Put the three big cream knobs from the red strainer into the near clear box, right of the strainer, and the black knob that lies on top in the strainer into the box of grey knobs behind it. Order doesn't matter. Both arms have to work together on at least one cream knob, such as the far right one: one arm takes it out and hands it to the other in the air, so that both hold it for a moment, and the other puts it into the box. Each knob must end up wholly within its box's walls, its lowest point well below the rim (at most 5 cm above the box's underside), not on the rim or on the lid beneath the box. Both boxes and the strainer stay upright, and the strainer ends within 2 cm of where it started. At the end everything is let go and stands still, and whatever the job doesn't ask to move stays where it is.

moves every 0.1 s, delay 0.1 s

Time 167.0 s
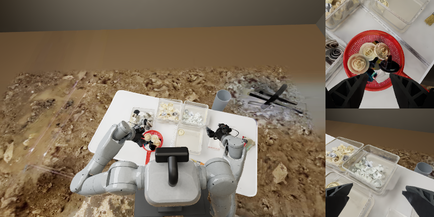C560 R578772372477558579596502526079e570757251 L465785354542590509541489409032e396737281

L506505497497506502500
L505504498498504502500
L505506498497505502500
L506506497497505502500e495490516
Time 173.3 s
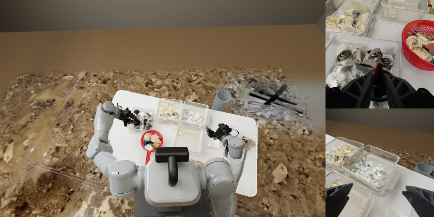C560 R578772372477558579596502526079e570757251 L447799396570572499501498400013e409734320

L505518499
L503515500500501499490e503497506
L502509501e499494505
L499508500
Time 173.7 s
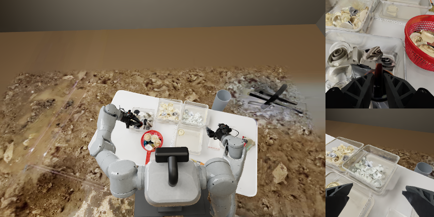C560 R578772372477558579596502526079e570757251 L449805395572570498499498400013e412734322

L498507500
L500506501
L502506501
L502505501
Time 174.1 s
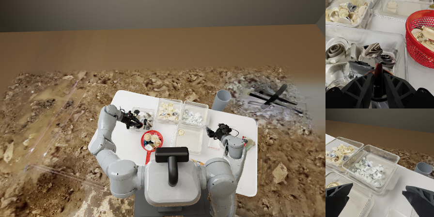C560 R578772372477558579596502526079e570757251 L449807395571570498499497400013e413734323

L502505501e498496501
L501505500e497495502
L497505499
L497502500501500501521
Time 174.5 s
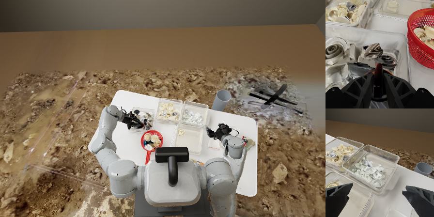C560 R578772372477558579596502526079e570757251 L450809395571570497499497400013e413733324

L498500501501500500521
L498500500500500500517
hold
hold
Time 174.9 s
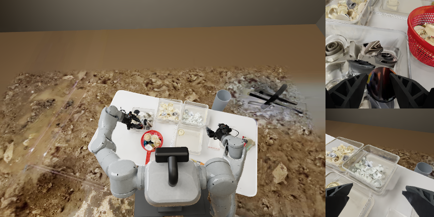C560 R578772372477558579596502526079e570757251 L449810395571570498499498400033e413733324

hold
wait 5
L498490500
L495480500
L491476500503503506500
